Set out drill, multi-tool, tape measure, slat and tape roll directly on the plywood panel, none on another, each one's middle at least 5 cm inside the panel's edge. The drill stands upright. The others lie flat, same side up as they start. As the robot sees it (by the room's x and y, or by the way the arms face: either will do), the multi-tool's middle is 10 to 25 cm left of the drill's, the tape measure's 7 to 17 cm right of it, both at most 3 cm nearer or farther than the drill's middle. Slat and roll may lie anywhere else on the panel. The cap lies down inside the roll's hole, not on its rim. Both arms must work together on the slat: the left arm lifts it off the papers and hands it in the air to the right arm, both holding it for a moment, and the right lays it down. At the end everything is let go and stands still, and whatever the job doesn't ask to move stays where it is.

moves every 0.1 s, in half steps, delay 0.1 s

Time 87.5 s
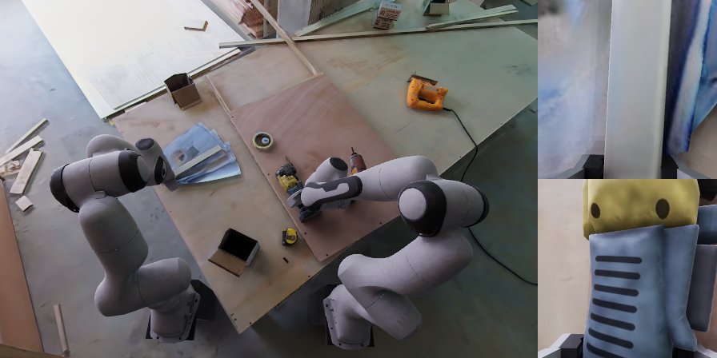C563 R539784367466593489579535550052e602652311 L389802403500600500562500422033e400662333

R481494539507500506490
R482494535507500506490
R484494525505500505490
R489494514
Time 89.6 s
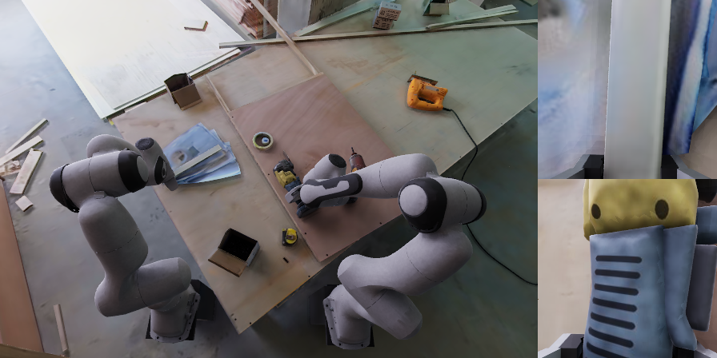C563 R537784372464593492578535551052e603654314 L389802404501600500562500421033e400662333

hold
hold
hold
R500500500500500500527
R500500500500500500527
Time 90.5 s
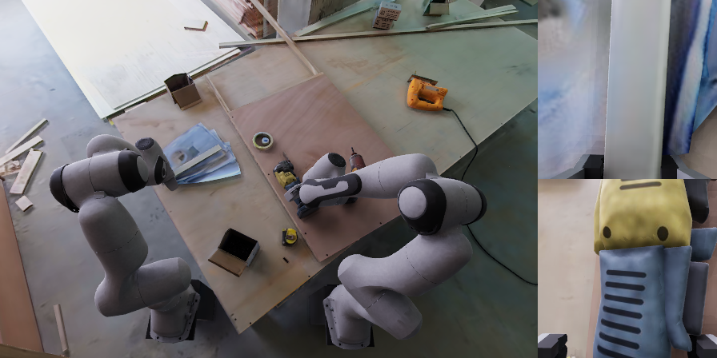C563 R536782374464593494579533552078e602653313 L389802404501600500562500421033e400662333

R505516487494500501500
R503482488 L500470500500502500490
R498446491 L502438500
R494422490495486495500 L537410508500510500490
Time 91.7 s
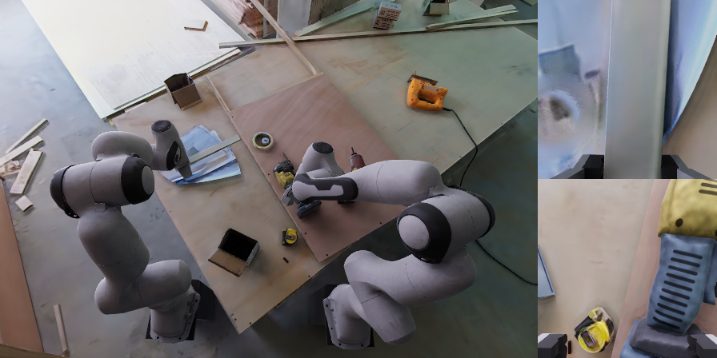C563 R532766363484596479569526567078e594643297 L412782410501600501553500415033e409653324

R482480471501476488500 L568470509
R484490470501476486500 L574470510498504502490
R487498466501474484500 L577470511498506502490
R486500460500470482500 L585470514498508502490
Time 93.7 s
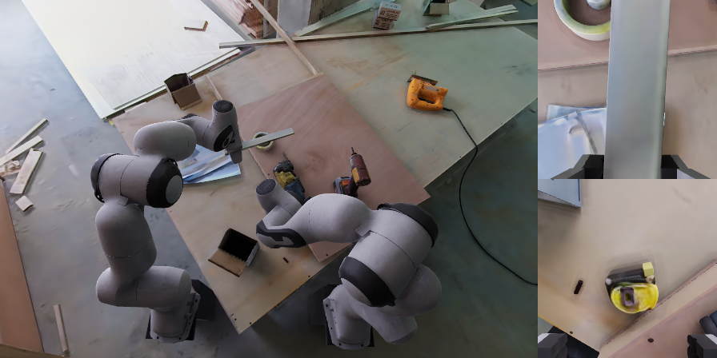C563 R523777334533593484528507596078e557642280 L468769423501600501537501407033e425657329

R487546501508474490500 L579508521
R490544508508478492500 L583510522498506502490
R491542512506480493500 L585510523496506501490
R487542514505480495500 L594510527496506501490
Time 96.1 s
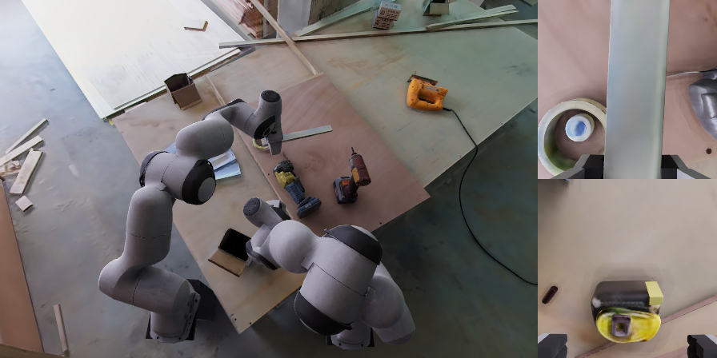C563 R522787335544590496509499600078e536650271 L507769433501600500528500404033e442676341

L504504501
hold
L496498501
L496496501
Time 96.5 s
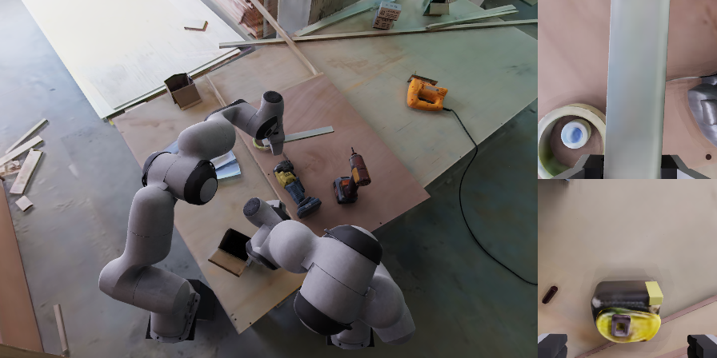C563 R522787335544590496509499600078e536650271 L508770433500600500528500404033e443677341

L496496499
hold
L499498496
L501498496
L499498496
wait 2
L498498498
R501518496
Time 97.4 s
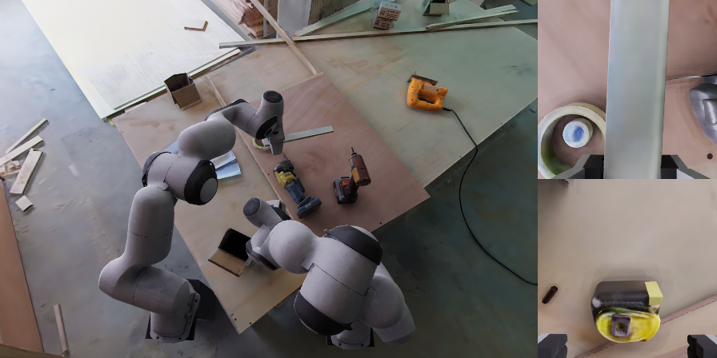C563 R522787335544590497509499600078e536650271 L508770433500600500528500404032e443677341

R501536496
R509552496
R524564501
R537566508501498494500
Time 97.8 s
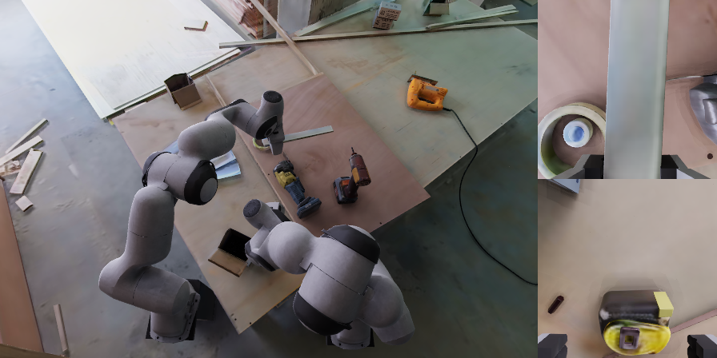C563 R520790333541591495510500599078e535651271 L508770433500600500528500404032e443677341

R541566511502498492500
R537558510502498492500
R529552508499498494500
R521538507499498494500
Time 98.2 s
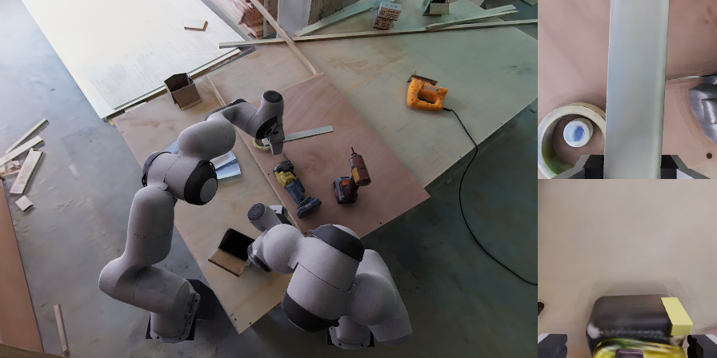C563 R524797333542591496511500599078e530655273 L508770433500600500528500404032e443677341

R515528507
R510518508
R507516508
R505514507
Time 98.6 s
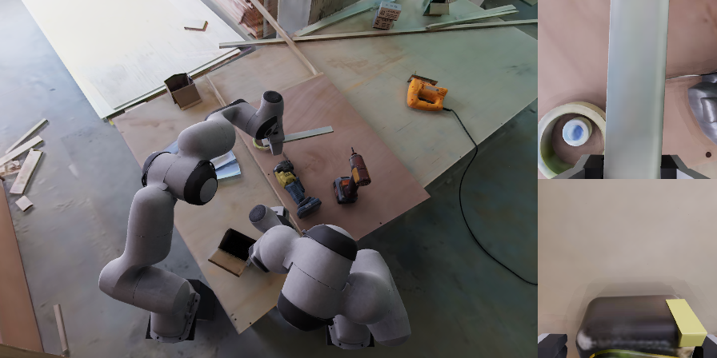C563 R526799333543590495511500599078e527657273 L508770433500600500527500404032e443677341

R505514507
R505514507500498498460
R504512509500498498460
R501508506500498498460
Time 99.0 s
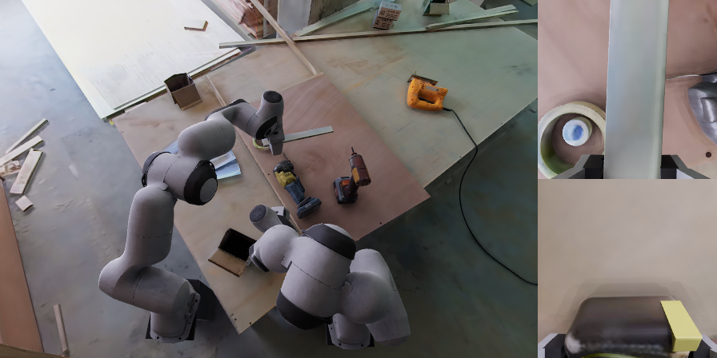C563 R526800333543590495510500599068e527657274 L508770433500600500527500404032e443677341

R501506506500498498460
R501506506500498498460
R499474504
R495442503
R490394498500510498490
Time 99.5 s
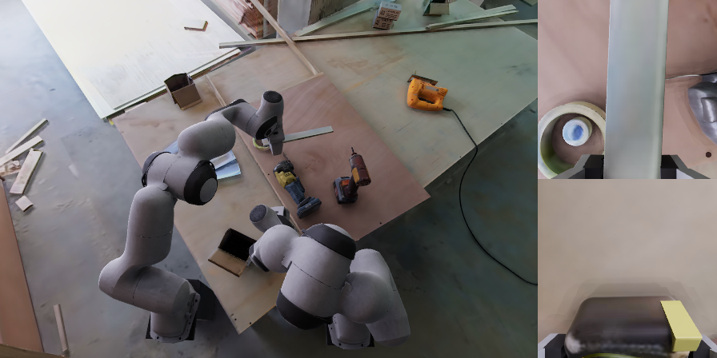C563 R526800333543590496510500599068e528656273 L508770433500600500527500404032e443677341

R484354488498520498490
R479336475495530503490e684392503
R485372464492526507490e669408522
R494400462490524508490
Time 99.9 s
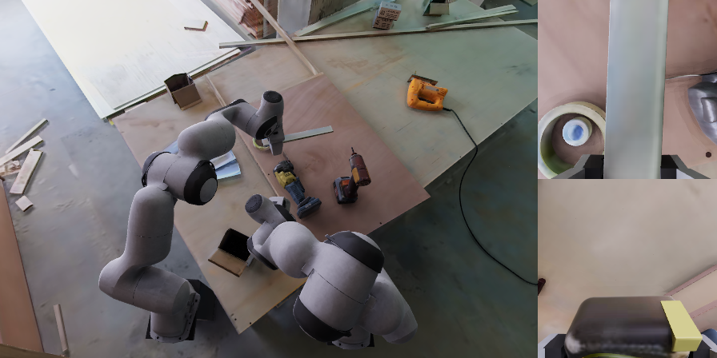C563 R524782337545589497517494598068e538649268 L508770433500600500527500404032e443677341

R504422462489522504490
R515406468490530500490e576474463
R520384474491538496490e539494416
R527364489493546492490
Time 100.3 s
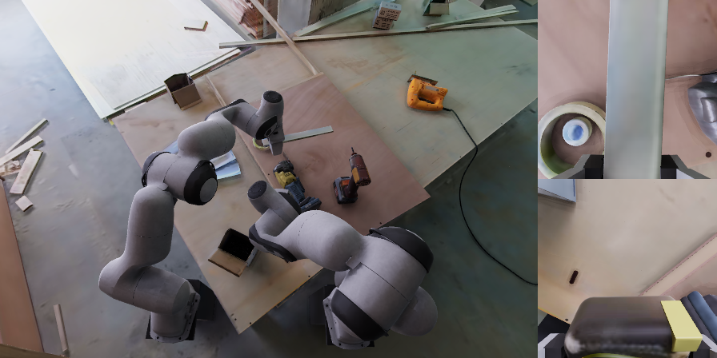C563 R524765335538591485534501594068e555641265 L508770433500600500527500404032e443677341

R534346505500548492490
R551348521502550490490
R566360527502552492490
R585386533499554494490
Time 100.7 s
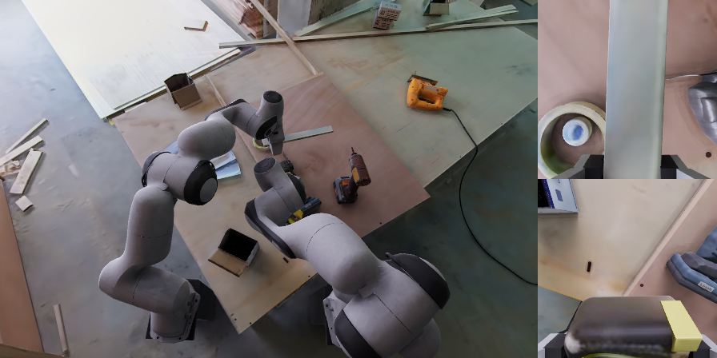C563 R527746339535591477553500585068e556642256 L508770433500600500527500404032e443677341

R596410539495558495490
R599438544493554496490
R597460546491550496490
R591472542491546496490
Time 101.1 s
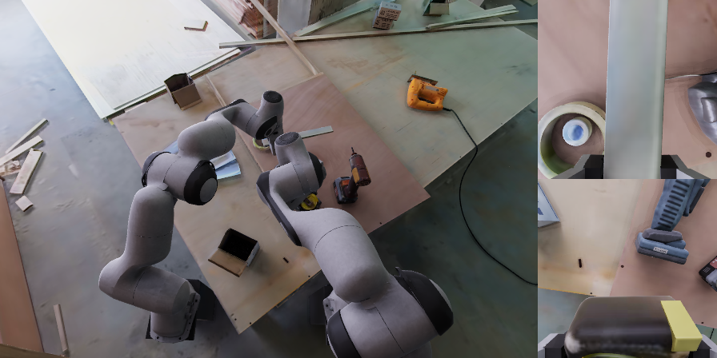C563 R539731346529592472572499570068e554643252 L508770433500600500527500404032e443677341

R566484525489534494490
R566486525489530494490e532480558
R569488529487528493490e541478564
R584484537487530493490
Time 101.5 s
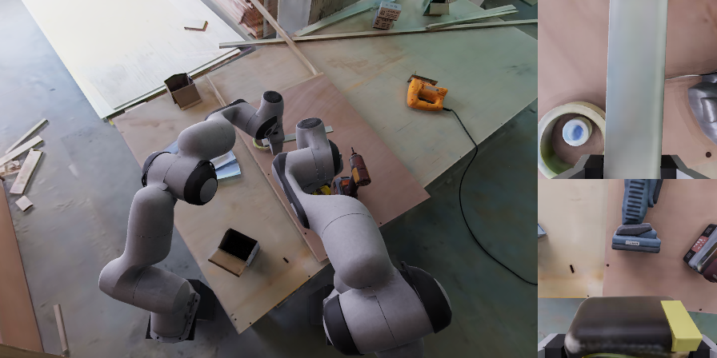C563 R548727353523592469582499558068e554643256 L508770433500600500528500404032e443677341

R577490533485526493490
R583490534485528495490
R587490535485530495490
R594488539485532493490
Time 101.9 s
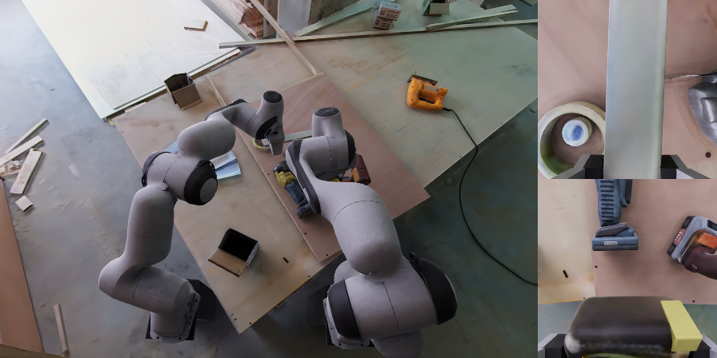C563 R557724358518593467588500548068e556641261 L508770433500600500528500404032e443677341

R580492530485526493490
R583492530485526495490
R586492529485528495490
R596490531483530494490
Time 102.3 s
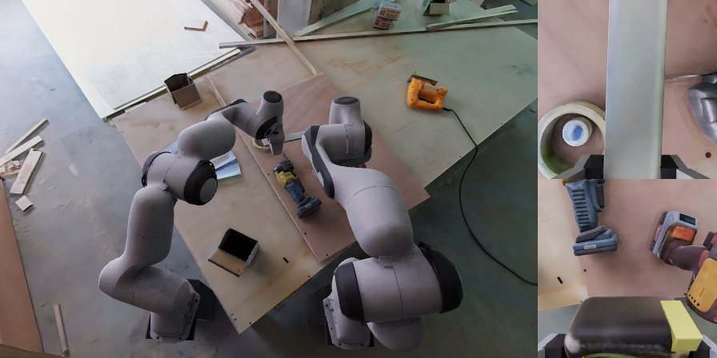C563 R567720364514593465593500537068e560640267 L508770433500600500528500404032e443677341

R583494524483526494490
R587494525483526494490
R591494526485528495490
R601492526485532495490
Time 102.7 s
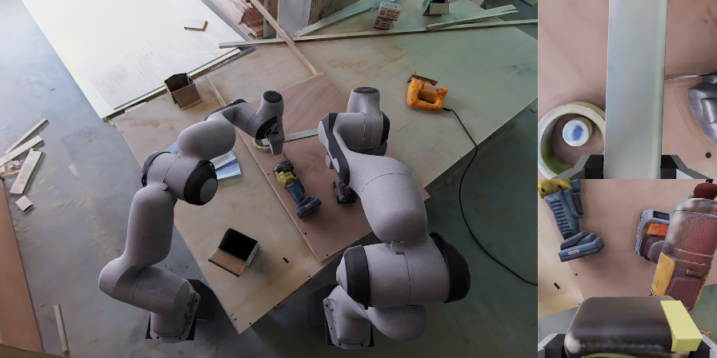C563 R579717369509593463597501525068e565639273 L508770433500600500528500404032e443677341

R586496519485526495490
R590498520483528494490
R586500517483530494490
R584502516483530494490
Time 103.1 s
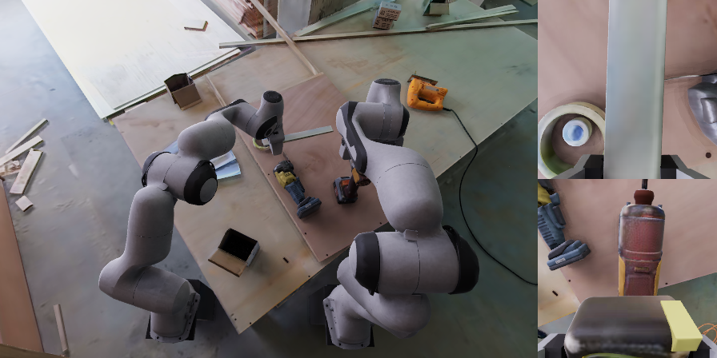C563 R588714373504593463599501515068e569638277 L508770433500600500528500404032e443677341

R579504515484528497490
R571510511484526497490
R562518507482524496490
R553522501483522494490
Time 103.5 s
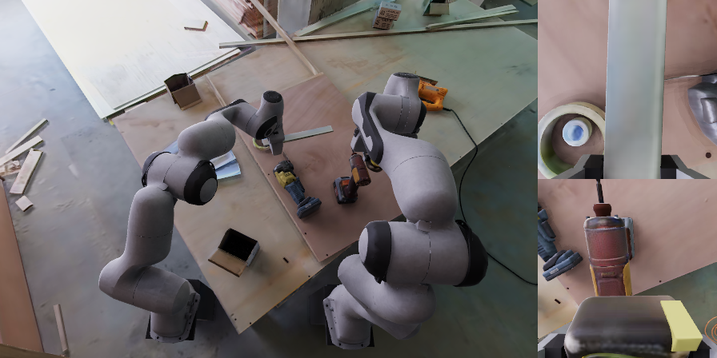C563 R598711377498593463600502502068e574638282 L508770433500600500528500404032e443677341

R547524500483520494490
R544524497483518494490
R542522497483518494490
R542522495483516494490
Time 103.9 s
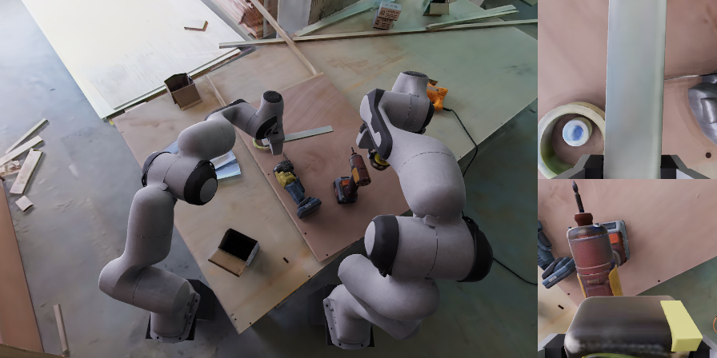C563 R601712378495593463600503494068e577638284 L508770433500600500528500404032e443677341

R542522495483516494490
R538522494483514494490
R532522493483510494490
R528522492482508496490
